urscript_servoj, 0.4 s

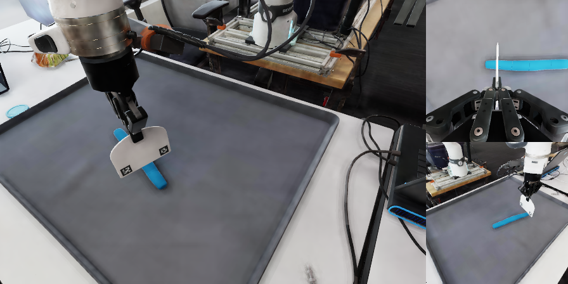R joints -10 35 15 -93 -9 131 25, 703 42 146, 5 4 -100, -29 -95 -5, 3. Camera 878 362 461, -54 -42 -72, -57 82 -6
servoj([-0.1771, 0.6124, 0.2702, -1.6164, -0.1639, 2.2836, 0.4399])
rq_move(246)

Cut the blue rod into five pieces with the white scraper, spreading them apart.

servoj([-0.1664, 0.6439, 0.2610, -1.5991, -0.1667, 2.2592, 0.4716])
rq_move(255)
